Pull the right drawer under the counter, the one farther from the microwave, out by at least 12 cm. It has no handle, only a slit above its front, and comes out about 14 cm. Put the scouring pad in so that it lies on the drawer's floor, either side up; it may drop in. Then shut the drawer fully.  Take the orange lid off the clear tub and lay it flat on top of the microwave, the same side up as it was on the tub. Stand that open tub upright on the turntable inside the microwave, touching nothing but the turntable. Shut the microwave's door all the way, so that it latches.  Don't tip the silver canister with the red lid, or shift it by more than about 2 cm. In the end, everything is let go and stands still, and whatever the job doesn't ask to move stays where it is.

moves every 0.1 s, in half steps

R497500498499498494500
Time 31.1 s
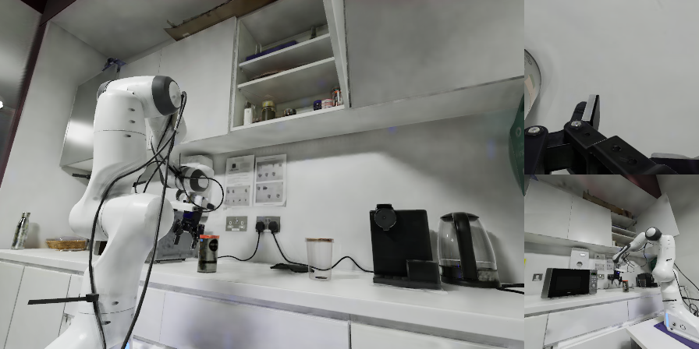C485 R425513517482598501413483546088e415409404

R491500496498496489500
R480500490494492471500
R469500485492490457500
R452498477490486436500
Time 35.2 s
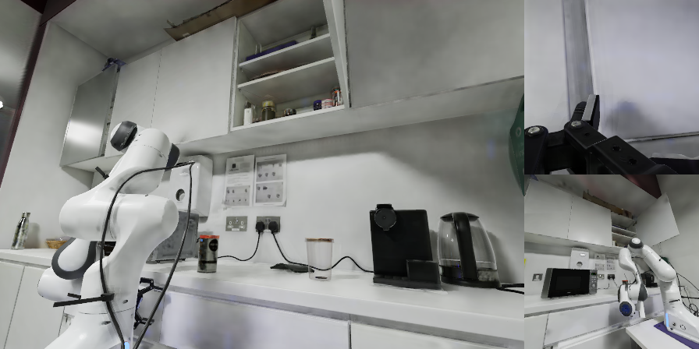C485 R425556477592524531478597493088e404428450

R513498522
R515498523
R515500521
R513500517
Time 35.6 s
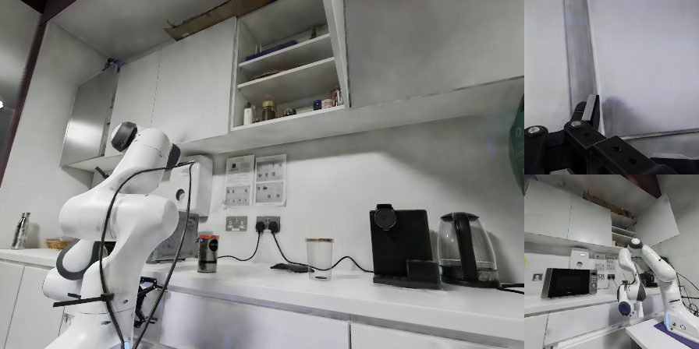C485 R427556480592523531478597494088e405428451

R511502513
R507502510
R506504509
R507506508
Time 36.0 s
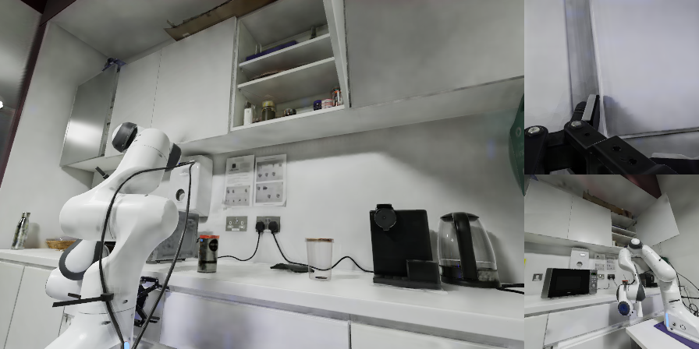C485 R427556482592522531478597495088e405428451

R507508508493502502500
R506512505493502502500
R503520502492502504500
R502526501491502506500
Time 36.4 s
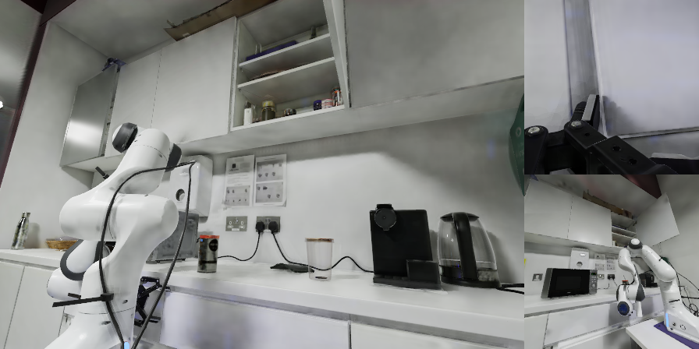C485 R428556483592522531478597495088e405428451

R500534497490502510500
R498542493488504513500
R496546492488504513500
R494554488485504517500
R489558482485504517500
R486564475484504518500
R480564463484504518500
R474564454484504518500
R467564441483506520500
R458564425483506520500
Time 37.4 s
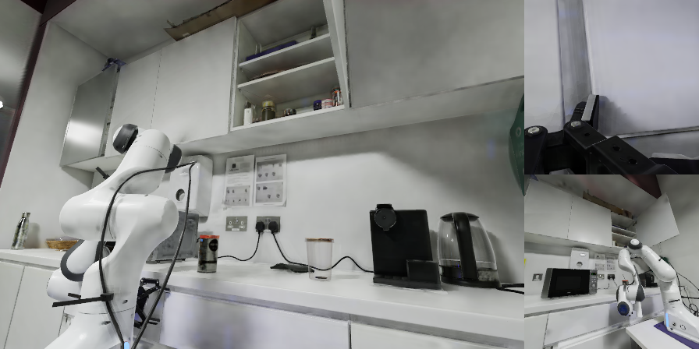C485 R427557482592523531478597494088e405429452

R447562407482508524500
R436560391482510529500
R429560381482512534500
R424558377483514537500
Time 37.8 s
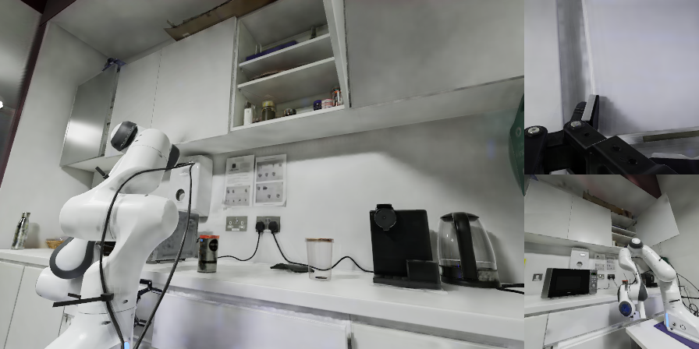C485 R423557474592526528475596491088e404428450

R424556377484516538500
R424554380486516539500
R426554384487516538500
R430552386487514538500
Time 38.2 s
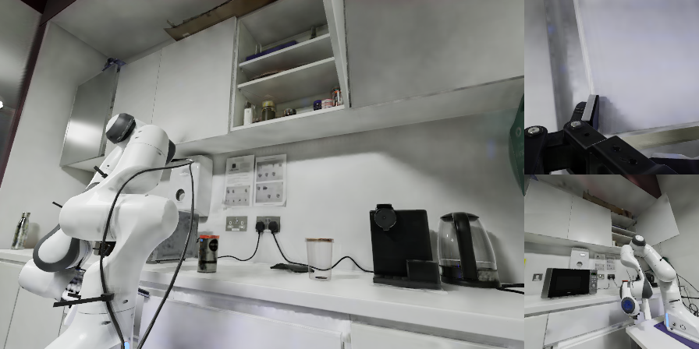C485 R415557462591534523467594490088e402424445

R430550389487514538500
R432550390488516536500
R439548403490514535500
R448548415489514532500
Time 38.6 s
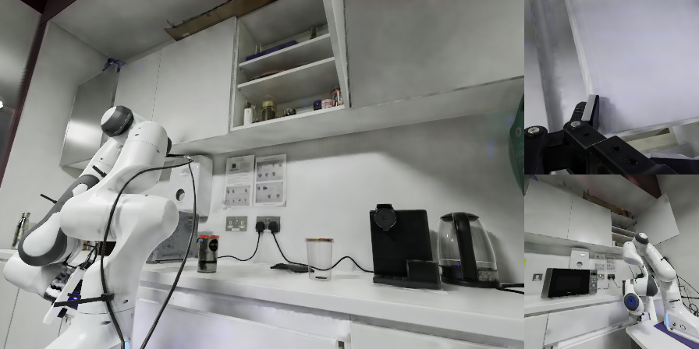C485 R410557454590540520462592490088e401422440

R460548433490510527500
R467548446491510526500
R473548455491510523500
R473548455491510523500
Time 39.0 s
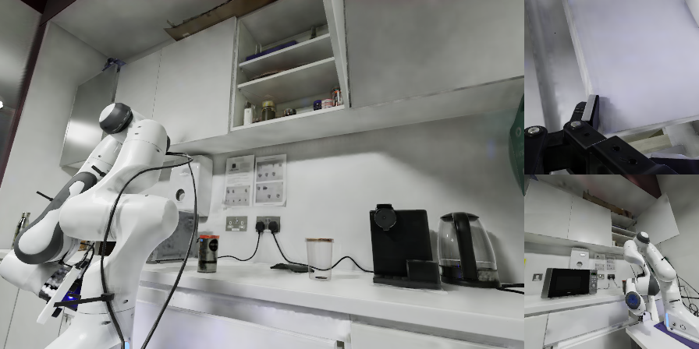C485 R408557451589542519459591490088e400420438

R473548455491510523500
R473548455491510523500
R473548455491510523500
R473548455491510523500
R476544458492510521500
R477540461492508521500
R481528469494508518500
R486516475495508516500
R487500488496506512500
R487486501497506510500
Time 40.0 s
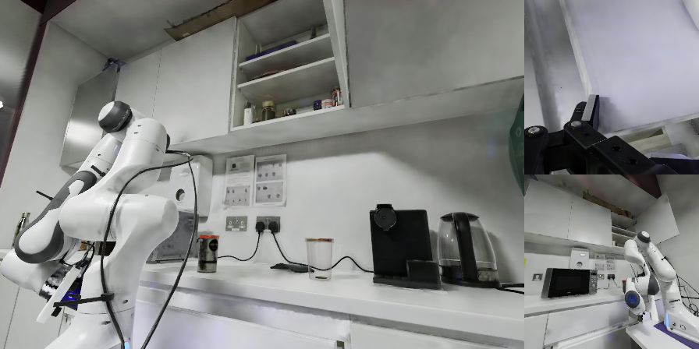C485 R408557451588543519457590492088e401419436

R474474518498504506500
R463464537
R450448555
R443436565
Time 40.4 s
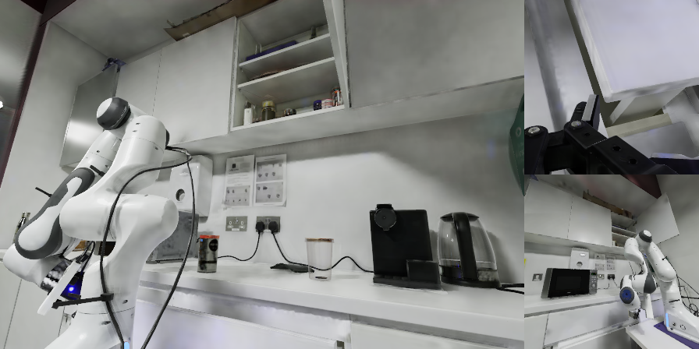C485 R402553457587545520455589493088e401418432

R458408571494506501500
R477386572494508501500
R504358572494510501500
R524336575497510500500
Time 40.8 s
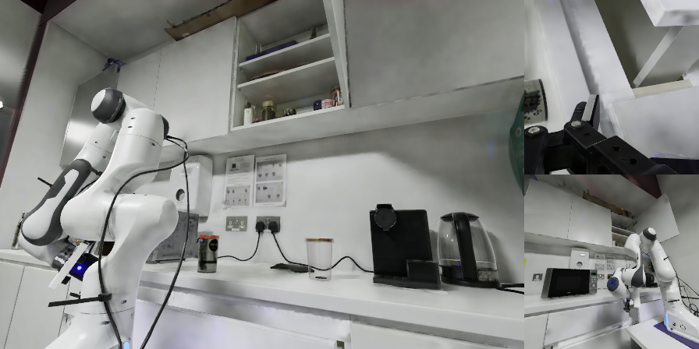C485 R398540469587546515455589493088e402414422

R544324569499508502500
R556320566499504504500
R579326555498500509460
R592334550498494513460
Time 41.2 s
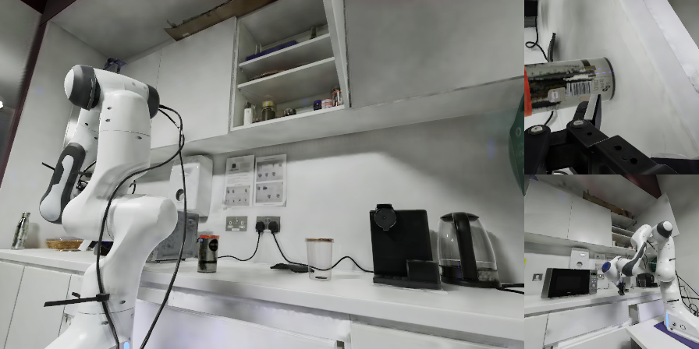C485 R406515481588546512454589493080e402411397

R611346542497488518460
R624354531496484519460
R629374523496480519469
R629388520497478518479
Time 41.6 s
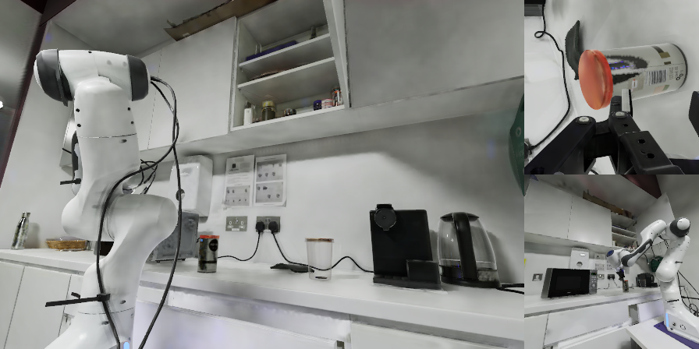C485 R421495489583553514448585490045e405413375

R641416527497474515489
R652438532498474513500
R670470535497474510500
R682492539496474509500
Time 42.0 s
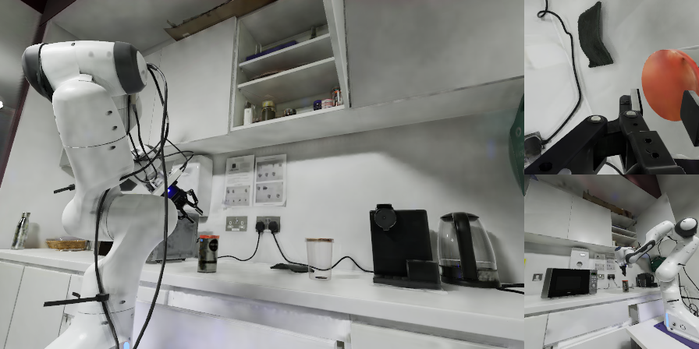C485 R447482495576560523442580484034e409417364

R686506540495474506500
R688514541494476505500
R678522544494476505500
R671532548494478505500
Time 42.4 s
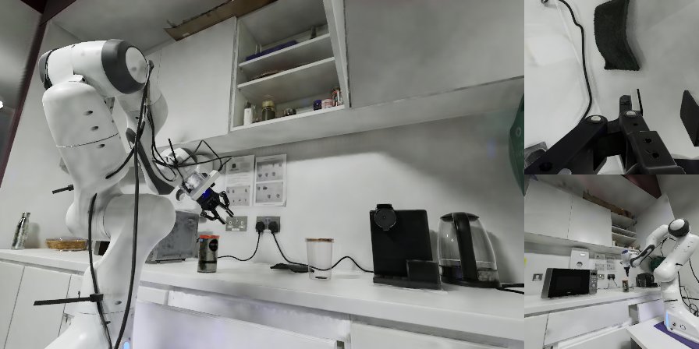C485 R475483500571564530441577477034e410416367

R657548553496482502500
R648560559497484498500
R635576562498488496500
R630590563498490496500
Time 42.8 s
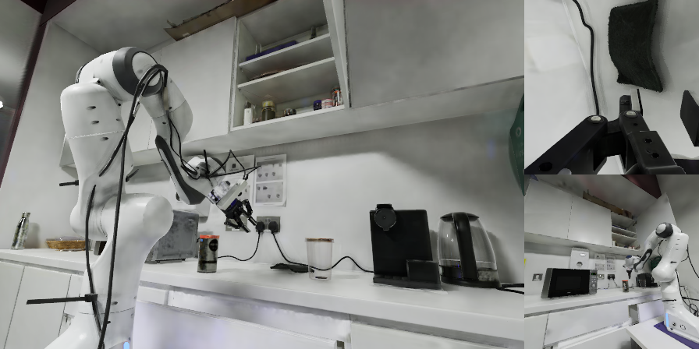C485 R497491505570563535444578472034e415411382

R624598564501492496500
R625602567502492497500
R615596562503494500500
R607588561504494501500
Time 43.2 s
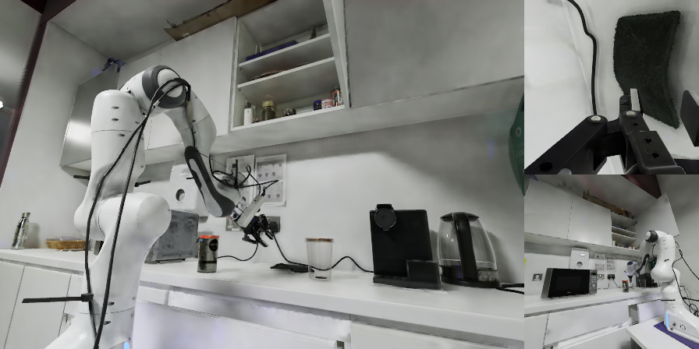C485 R514504511571560536447580471034e424409402

R581568552504494501500
R560550544503494502500
R532530534503496502500
R515516523502496504500
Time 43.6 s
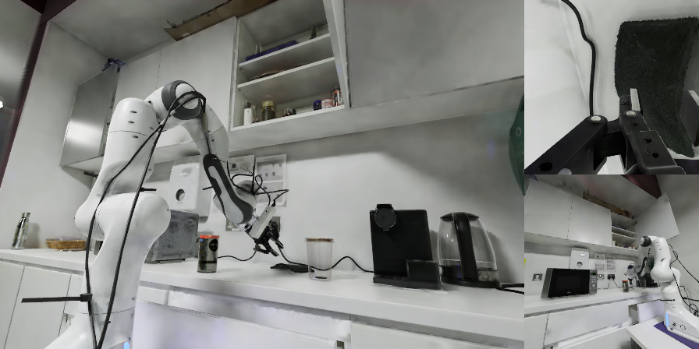C485 R523511515572559537448580470034e431411414

R504506515504496505500
R497504510504496505500
R496502505504496505500
R496504505502496504500
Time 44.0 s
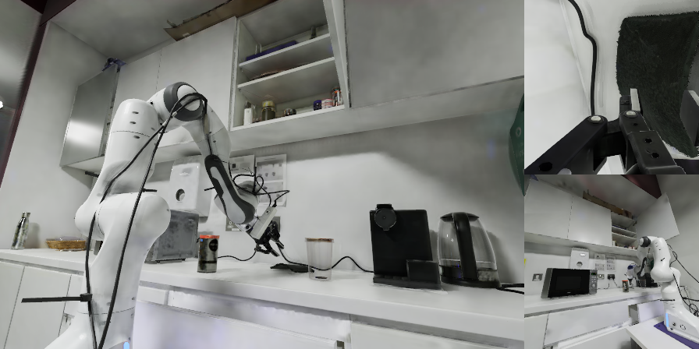C485 R524511517571559538448580471034e432411415

R499504502
R499504502
R498504503
R498502503
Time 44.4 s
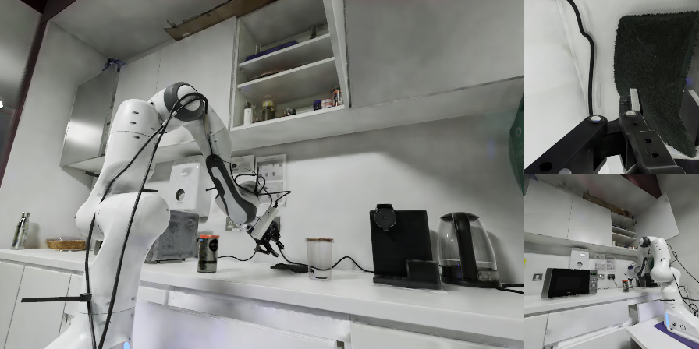C485 R524512516570560539447580470034e432411415

R498500503
hold
hold
hold
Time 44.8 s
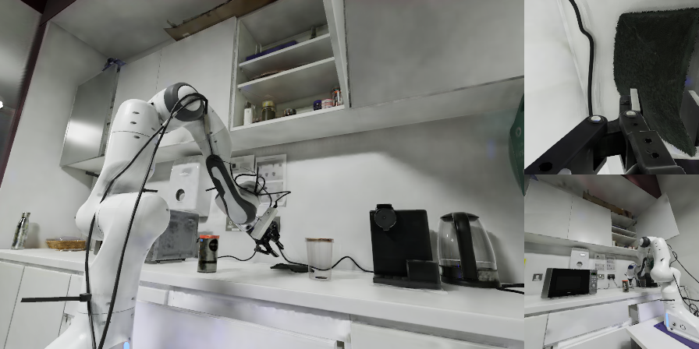C485 R524512517570560539447580470034e432411415

hold
hold
R500508500501498498500
R500516503502494497500
R501536506505488494500
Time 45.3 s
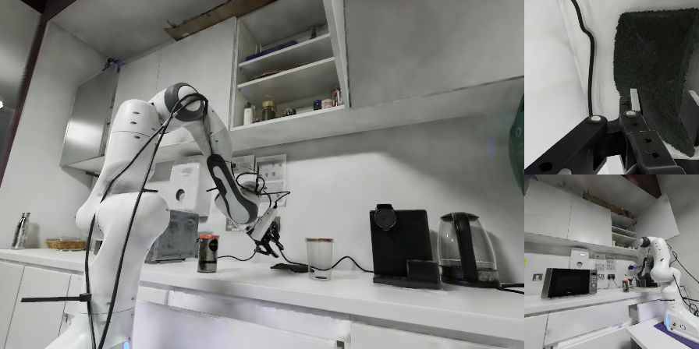C485 R524513517570559541450581470034e433411416

R500554510506482492500
R504564515508482493500
R506566519505484496500
R517552525504492498500
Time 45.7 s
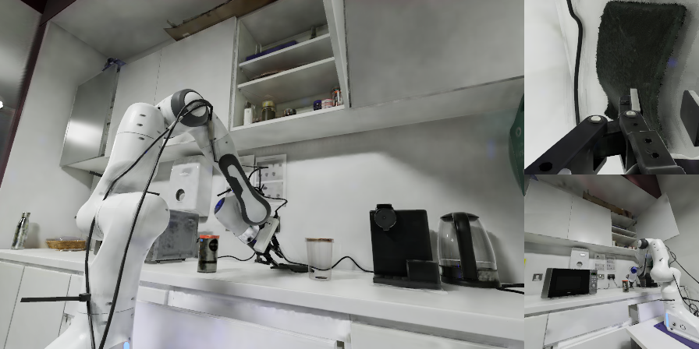C485 R524521517568555548455583468034e435413420

R524538528
R532520531
R537510534
R536502532
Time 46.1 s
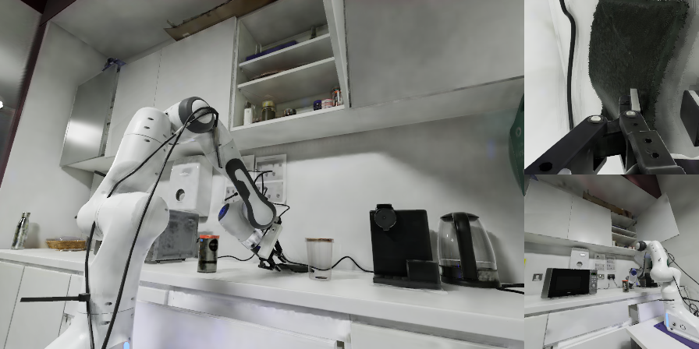C485 R528525521567555549455584468034e439416426

R533502529
R523502522501498498466
R515502516500498500466
R507500510500498500468
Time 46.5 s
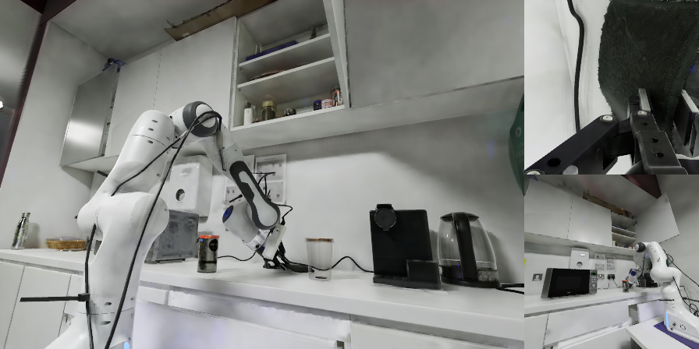C485 R532525524568554550457584468018e441417429

R502500507499500502478
R498504503499498502485
R493512500498498503489
R490512497496498505491
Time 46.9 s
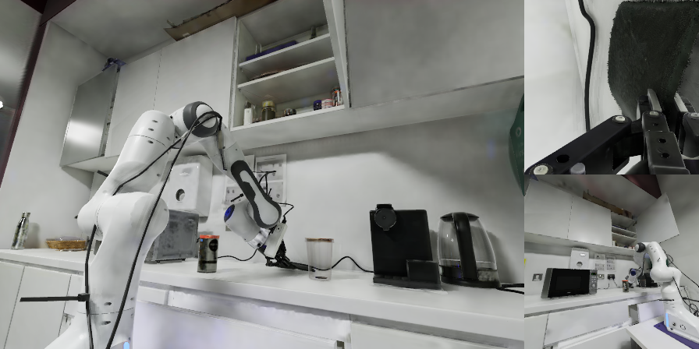C485 R533523525569552550457585470009e441417429

R490508497496498505491
R488490493495500504491
R486472492495500504492
R482436484494502505492
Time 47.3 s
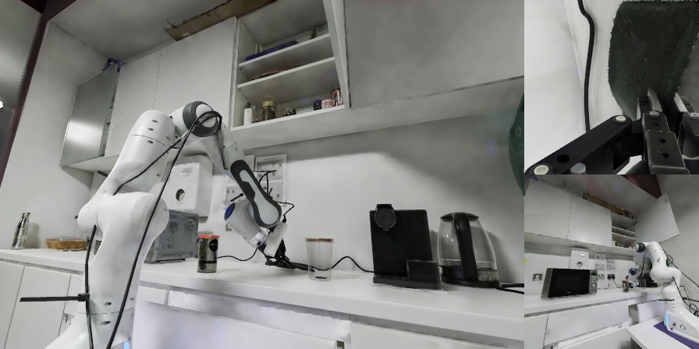C485 R532522525568554550456584469008e441417428

R479402475492506507492
R476376465491506508492
R479392465494504505493
R474392454494504505493
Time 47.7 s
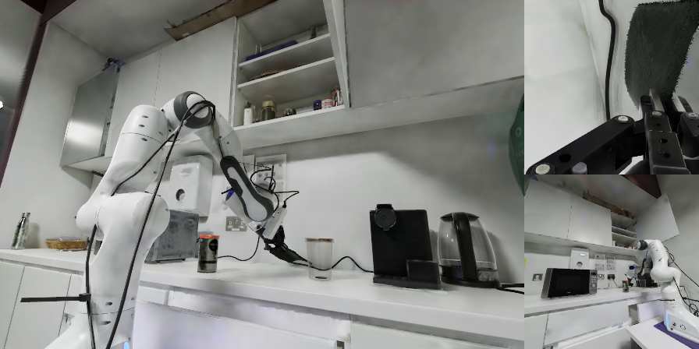C485 R531510524566559547452581467006e438414422

R476418455495504504494
R467418444492500507494
R466434445494498505494
R461426434492496507494
